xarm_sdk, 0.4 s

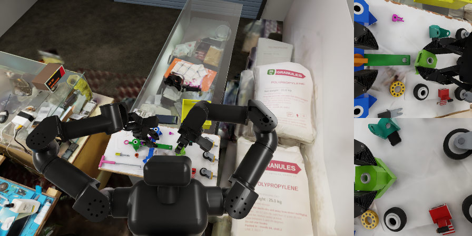R 328 -59 44, 4 18 -98, -86 51 6, 40. L 350 72 76, -8 -49 -87, -99 16 0, 34. Camera -159 -7 1091, 55 -3 -84, -2 -100 3
right.set_servo_cartesian([328.0, -59.1, 43.6, 176.4, 10.3, -121.3])
right.set_gripper_position(321)
left.set_servo_cartesian([349.5, 71.8, 76.1, -179.8, -29.9, -99.3])
left.set_gripper_position(276)

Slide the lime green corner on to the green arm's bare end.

right.set_servo_cartesian([328.3, -46.8, 39.3, 178.9, 14.1, -104.1])
right.set_gripper_position(0)
left.set_gripper_position(291)
